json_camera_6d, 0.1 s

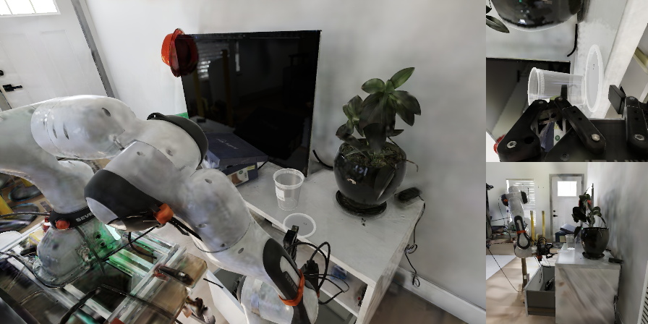R 179 248 805, 43 -50 75, 11 86 51, 59. Camera 1168, -9 -85 -52
{"arm": {"position": [0.179, 0.248, 0.805], "rotation": [0.897, 0.135, -0.421, 0.109, 0.855, 0.506], "gripper": 0.059}}

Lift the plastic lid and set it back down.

{"arm": {"position": [0.180, 0.255, 0.818], "rotation": [0.911, 0.150, -0.384, 0.067, 0.865, 0.498], "gripper": 0.058}}
